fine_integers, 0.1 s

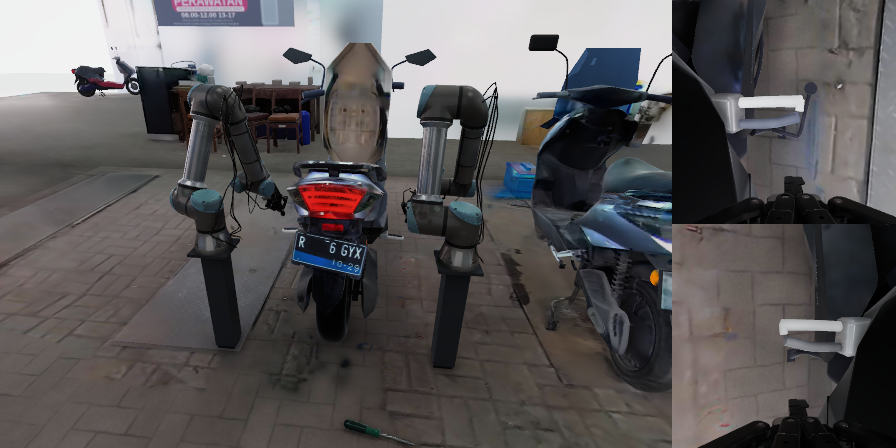R 430 -319 487, 18 35 -92, 0 94 35, 0. L 432 312 489, 18 -35 -92, 0 94 -35, 0. Camera -1287 -178 1261, 90 11 -43, 12 -99 0
43009,-31902,48728,434,29192,5324,0,43214,31168,48944,-473,29123,-5333,48

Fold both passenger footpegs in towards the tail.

43323,-30324,45926,475,29273,5669,11,43403,29654,45975,-464,29301,-5698,37
